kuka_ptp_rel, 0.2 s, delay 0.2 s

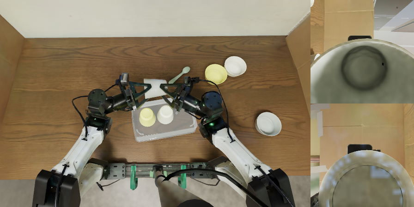R joints 22 68 31 36 -41 89, 293 -17 289, 47 88 -2, -3 -1 -100, 62. L joints -14 70 33 37 55 -91, 290 37 289, 37 -93 -2, 4 -1 100, 75. Camera 33 15 910, 32 0 -95, -1 -100 0

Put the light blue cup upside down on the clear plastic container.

R: PTP_REL {A1 -0.10, A2 0.04, A3 0.03, A4 -0.02, A5 -0.09, A6 0.00}
R: GRIP(21.1)
L: PTP_REL {A1 -0.10, A2 -0.06, A3 0.12, A4 -0.21, A5 -0.25, A6 0.03}
L: GRIP(40.4)
